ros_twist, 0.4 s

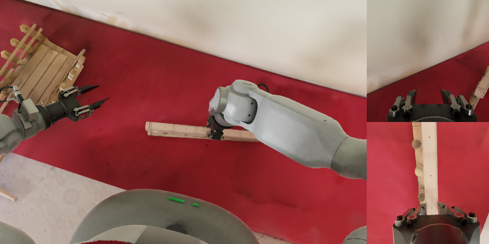R 417 -1 147, -3 18 -98, -98 -20 0, 22. L 419 329 216, 71 -53 -46, -60 -80 0, 47. Camera 129 -10 1250, 26 8 -96, 29 -96 0

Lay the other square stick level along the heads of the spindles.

right_twist: {linear: {x: 0.002, y: 0.006, z: -0.016}, angular: {x: -0.02, y: 0.00, z: 0.02}}
right_gripper: {position: 0.000}
left_twist: {linear: {x: 0.000, y: 0.001, z: 0.000}, angular: {x: 0.00, y: 0.00, z: 0.00}}
left_gripper: {position: 0.048}
